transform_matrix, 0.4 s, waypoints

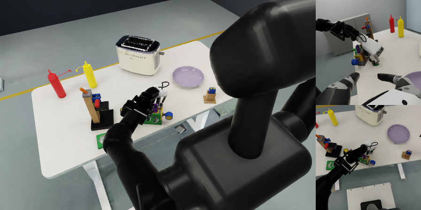R 438 -361 223, 17 97 -18, 95 -21 -23, 29, tips -21 116 185, -22 167 203, -34 117 152, -55 123 145, -76 129 139. L 491 -65 27, -11 -8 -99, 59 -81 1, 35, tips 20 128 171, 22 198 183, 30 145 130, 52 150 125, 74 154 119. Camera -105 274 811, 58 -31 -75, -47 -88 0
right matrix: 0.262 0.949 0.173 0.438 0.128 -0.212 0.969 -0.361 0.956 -0.232 -0.177 0.223; gripper: 0.029; thumb: -0.021 0.116 0.185; index: -0.022 0.167 0.203; middle: -0.034 0.117 0.152; ring: -0.055 0.123 0.145; little: -0.076 0.129 0.139
left matrix: 0.803 0.587 -0.105 0.491 0.581 -0.810 -0.084 -0.065 -0.135 0.006 -0.991 0.027; gripper: 0.035; thumb: 0.020 0.128 0.171; index: 0.022 0.198 0.183; middle: 0.030 0.145 0.130; ring: 0.052 0.150 0.125; little: 0.074 0.154 0.119

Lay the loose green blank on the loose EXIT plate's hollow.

right matrix: 0.264 0.949 0.173 0.438 0.128 -0.212 0.969 -0.361 0.956 -0.234 -0.178 0.223; gripper: 0.036; thumb: -0.021 0.117 0.185; index: -0.022 0.166 0.203
left matrix: 0.805 0.583 -0.109 0.488 0.577 -0.812 -0.084 -0.066 -0.137 0.004 -0.991 0.025; gripper: 0.034
